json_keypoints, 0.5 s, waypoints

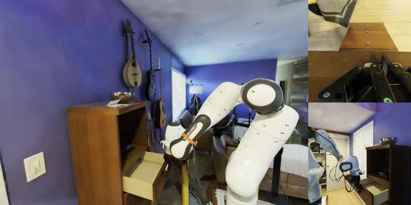R 376 -83 152, 18 -5 -98, -6 100 -6, 12. Camera 121 604 702, 43 -90 -12, -90 -42 -4
{"arm": {"points": [353.9, -77.2, 269.9, 376.5, -98.6, 152.9, 374.7, -66.7, 151.1]}}

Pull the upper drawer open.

{"arm": {"points": [352.2, -77.5, 270.6, 376.5, -109.4, 154.3, 373.4, -55.4, 151.5]}}
